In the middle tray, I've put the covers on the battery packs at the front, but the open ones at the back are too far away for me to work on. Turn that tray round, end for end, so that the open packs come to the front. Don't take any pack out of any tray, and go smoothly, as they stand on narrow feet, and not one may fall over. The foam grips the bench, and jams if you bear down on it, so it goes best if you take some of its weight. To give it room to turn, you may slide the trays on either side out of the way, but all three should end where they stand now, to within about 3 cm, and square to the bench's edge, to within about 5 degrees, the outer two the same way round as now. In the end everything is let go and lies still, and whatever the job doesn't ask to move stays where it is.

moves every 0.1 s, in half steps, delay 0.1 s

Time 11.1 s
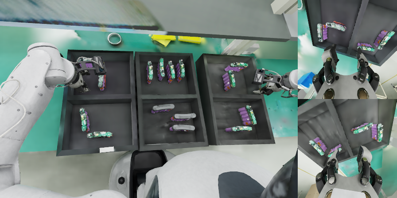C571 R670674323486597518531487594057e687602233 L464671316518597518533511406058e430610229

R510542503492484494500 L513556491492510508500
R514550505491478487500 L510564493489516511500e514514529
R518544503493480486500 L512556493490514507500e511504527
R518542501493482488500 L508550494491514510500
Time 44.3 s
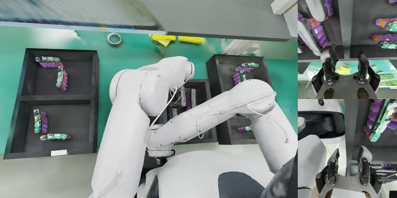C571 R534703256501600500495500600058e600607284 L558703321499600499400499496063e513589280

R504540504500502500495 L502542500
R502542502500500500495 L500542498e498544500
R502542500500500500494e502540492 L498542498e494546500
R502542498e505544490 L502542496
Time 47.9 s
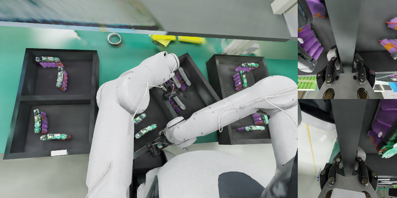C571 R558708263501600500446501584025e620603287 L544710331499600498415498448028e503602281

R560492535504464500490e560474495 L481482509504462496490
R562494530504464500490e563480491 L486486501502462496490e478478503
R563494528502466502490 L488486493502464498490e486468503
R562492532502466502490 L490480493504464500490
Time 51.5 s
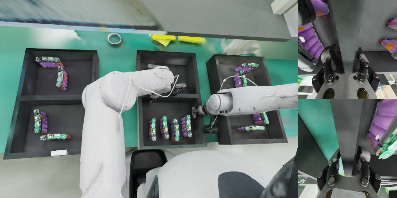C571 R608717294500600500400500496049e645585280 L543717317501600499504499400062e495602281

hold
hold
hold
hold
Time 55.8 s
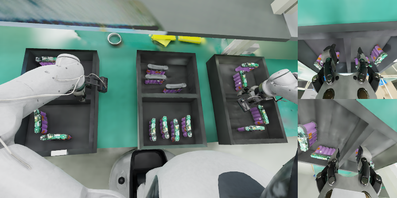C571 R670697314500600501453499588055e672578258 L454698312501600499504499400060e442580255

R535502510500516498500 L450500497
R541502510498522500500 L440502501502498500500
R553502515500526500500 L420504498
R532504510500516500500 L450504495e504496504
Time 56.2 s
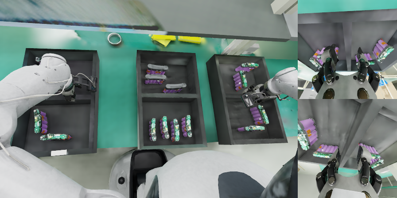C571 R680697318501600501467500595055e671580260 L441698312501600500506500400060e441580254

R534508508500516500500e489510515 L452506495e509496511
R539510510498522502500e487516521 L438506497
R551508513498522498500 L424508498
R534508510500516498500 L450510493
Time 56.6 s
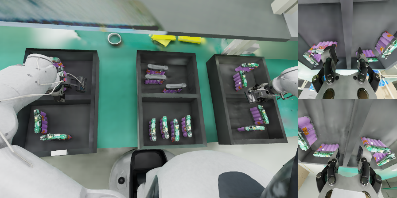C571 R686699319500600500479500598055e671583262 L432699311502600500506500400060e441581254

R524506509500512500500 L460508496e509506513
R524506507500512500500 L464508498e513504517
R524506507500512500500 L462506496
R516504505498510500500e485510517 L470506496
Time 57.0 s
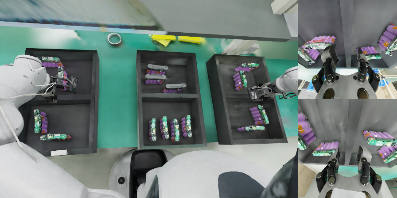C571 R692700321501600501488500599055e670586263 L424700310502600500506500400060e442582255

R512504505498508500500e483506519 L476506499
R512502505500504498500 L480504499
R510502505500504500500 L484504499
R508502502 L486504499e513502515
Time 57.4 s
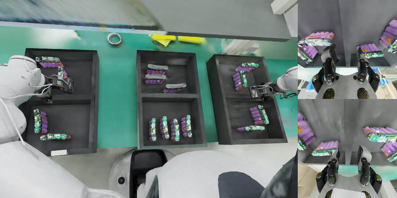C571 R695701322501600500494500600055e668588266 L420701310501600499506499400060e442584256

R508502502500504500500 L486504499e515500517
R506502504500506500500 L486502499
R504500504e487502513 L488500501
Re487500511 L494502500
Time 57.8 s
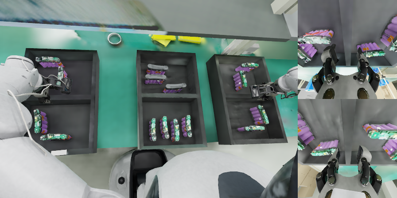C571 R697701322501600500497500600055e668590266 L417701310501600499506499400060e444584258

hold
hold
hold
R498504500 L498506500
R498510500 L500510500
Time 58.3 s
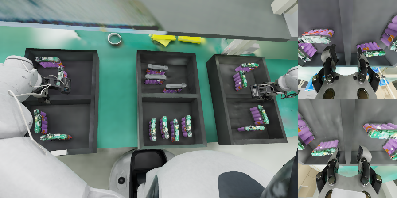C571 R697701323501600500497500600055e666590267 L417701310501600500506499400060e444584258

R498524500 L502524500
R496534500 L504534502
R496542498 L502542500498500500492
R498542500 L502542500498500500492
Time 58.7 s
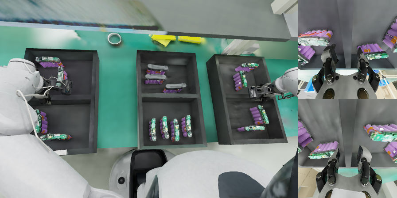C571 R697706322501600500497500600055e666593268 L416706310501600499506499400059e445588259

R498542500500500500496 L502542502500500500488
R498542500 L502542500500500500492
R498538498 L502536500500500500493
R498532498 L504530500
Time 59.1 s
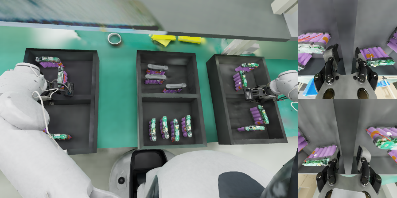C571 R697714322501600500497500600052e664600270 L416714310500600499506499400046e446595262

R496520500 L504520500
R496510502 L504512500
R498502504500500502460 L502504502500498498460
R498500502500500502460 L502500504500498498460
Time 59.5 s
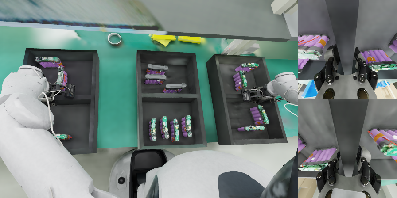C571 R697717322501600500497500600046e663604270 L416718309500600499506499400038e447599262

R498500500500500500461 L502500502500500500469e508498506
R498500502500500500473 L502500502502500500473e508496506
R498500502500500500473 L502498502502500500473
R498500502502500500473 L502498502500500500472
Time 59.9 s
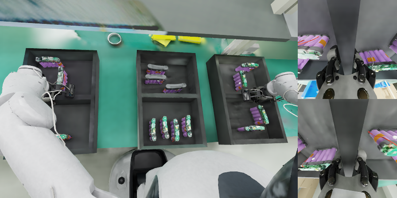C571 R697717322501600499497501600028e663604270 L416718309501600499506499400029e448599263

R498496506 L502496506
R497494510e492496508 L501494510502500500490
R497490516504500500490e489494509 L503490516
R497486520 L503486520506500500490
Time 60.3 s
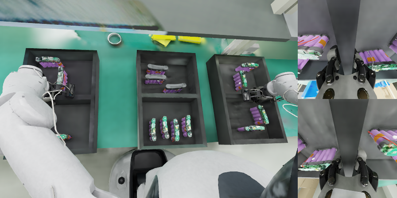C571 R697717322501600500497500600028e663604271 L416718309500600498506498400029e448599263

R495484522 L505482522506500498490
R493480522506500500490 L505480522506500498490
R493476522506500502490 L501474522
R493472520 L495470520
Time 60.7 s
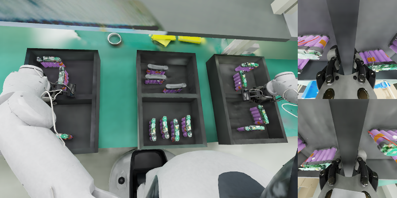C571 R696717322501600500497500600028e662603271 L418717310502600499506499400029e448597263

R501468516 L493468520506498502490
R503466514 L495466518
R495466514 L509468519
R487468515 L521468521
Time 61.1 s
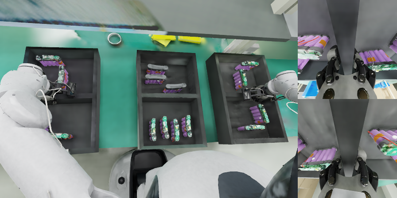C571 R695714323500600500497500600028e663599271 L419714310502600499507499400029e448594263

R481472515 L537472522
R479476515 L547476521
R479480515 L559482521
R477484515 L571484526
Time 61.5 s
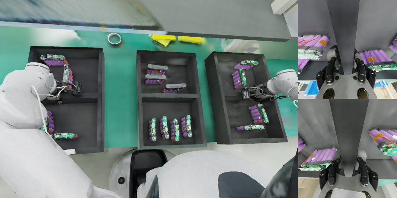C571 R691712323500600500497500600028e663595271 L427712310501600499507499400029e448588263

R485484515 L549484527
R483484519 L547482525
R481484521 L551484523
R483484521 L547486521
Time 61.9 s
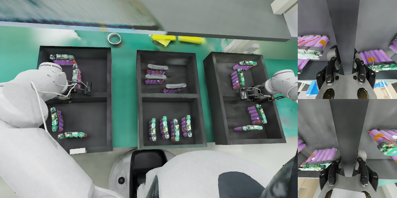C571 R688712322501600500497500600028e663593271 L438712311501600499507499400029e450585264

R479484519 L559486523
R479484519 L559484525
R483484519 L545484523
R479484521 L557486521
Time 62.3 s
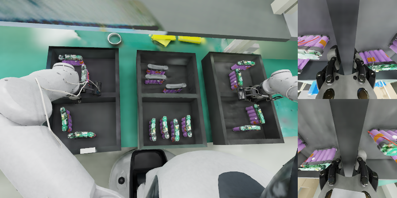C571 R685712322500600500497500600028e662591271 L450711311501600499507499400029e452583266

R477484521 L559486523
R481484519 L543486520
R479486519 L545486521
R479484519e488484507 L541486522
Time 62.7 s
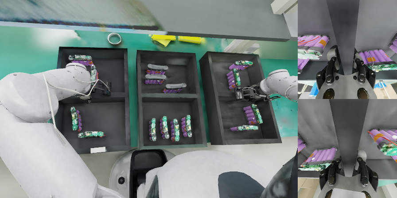C571 R681712322500600500497500600028e662590271 L460711312502600499507499400029e455582268

R475486519e488484507 L543488520
R477488519 L543488520
R487494519 L523496519
R489500517 L507504516
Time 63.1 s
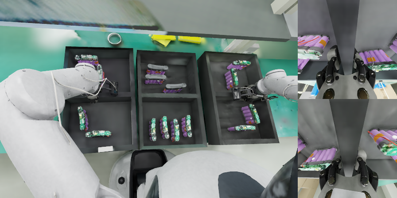C571 R677712322500600500497500600028e660589272 L469712313502600500506500400029e458582270

R493504518 L499506514
R497502516 L497506514
R501502518 L497504518
R499502520 L499504518
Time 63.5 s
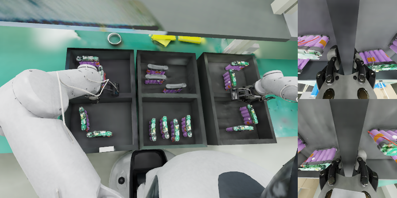C571 R676715322500600500497500600028e660591273 L469714312501600499507499400029e459584271

R499502516 L499504512
R499502510502498500490 L497504510502500502490
R502500508 L498502508
R502498508 L498500508
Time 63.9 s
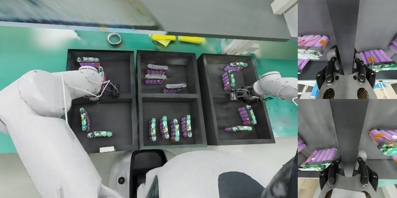C571 R676717321500600500497500600028e659593274 L469717312501600499506499400029e459586271

R502498506500500498490 L498498506502500500490
R502500502 L498500502
R500500502 L498500502500500500490
R500500502500500500525 L498500502500500500518
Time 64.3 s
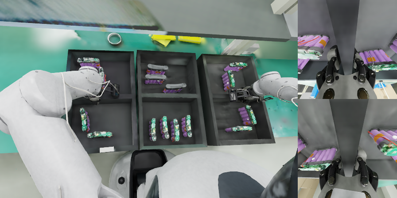C571 R676717321501600499497501600028e659593274 L469717312501600499506499400029e460586271

R502498502500500500525 L498500502500500500518
R502498502500500500521 L498500502502500502516
R500500500500500500505
L496500496
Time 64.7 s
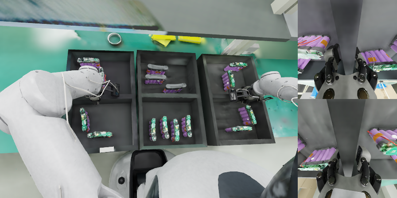C571 R677717322501600500497500600051e659593274 L469717313501600499506499400045e460586271

L496500500
hold
hold
hold
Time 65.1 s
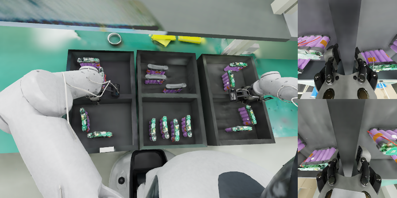C571 R677717322501600500497500600051e659592274 L469717312501600499506499400045e460586271

R500488500 L498488500
R500474500 L500474500
R500438498 L500438500
R502408496 L500410500
R510390499502502500512 L492392500500498498519
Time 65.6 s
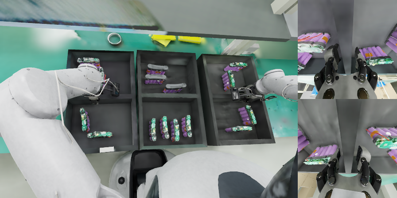C571 R676707321501600499496501600051e660584271 L469707312500600499506499400045e458578268

R516388495502500500512 L486390495500500498519
R523396487502500500540 L479398489502500500540
R525404485502502502540e519438451 L477406487502500500540
R519436487500502502540 L483438489502500500540
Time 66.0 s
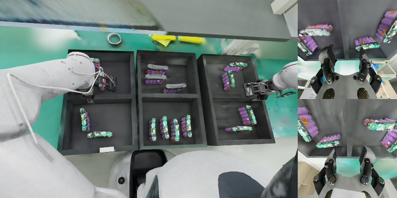C571 R680689320501600500496501600083e663572265 L466689309501600498506498400082e454566261

R510464495502502502527 L490464495502500500530
R502488494500502500515 L496488494500500500517
R502496496500502500506e494494502 L498496500500500500507
R500500496
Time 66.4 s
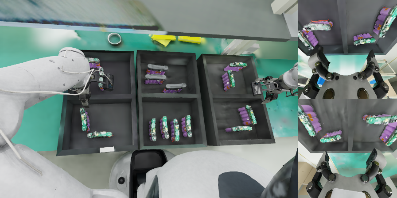C571 R682682319501600500497500600119e664567260 L464682308501600499506499400120e452561256

hold
hold
hold
hold
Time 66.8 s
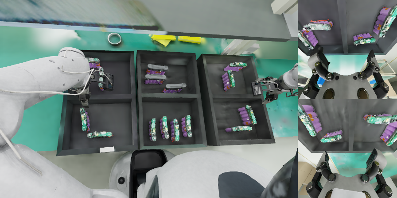C571 R682682318501600500497500600119e664566261 L464682308501600499506499400120e452561256

hold
hold
hold
hold
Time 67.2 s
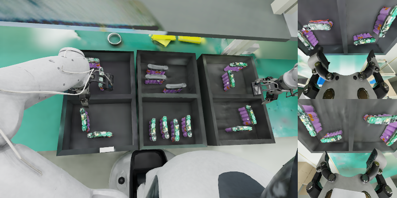C571 R682682318501600500497500600119e664566261 L464682308501600499506499400120e452561256

hold
hold
hold
hold
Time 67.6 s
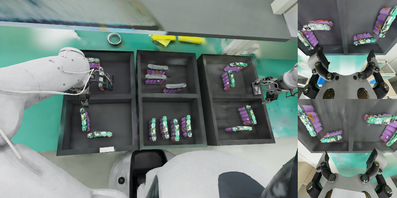C571 R682682318501600500497500600119e664566261 L464682308501600499506499400120e452561256

hold
hold
hold
hold
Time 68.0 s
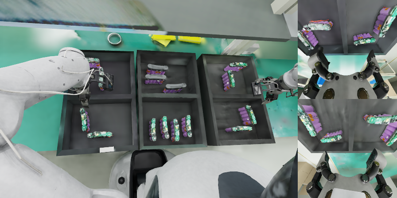C571 R682682318501600500497500600119e664566261 L464682308501600499506499400120e452561256

done
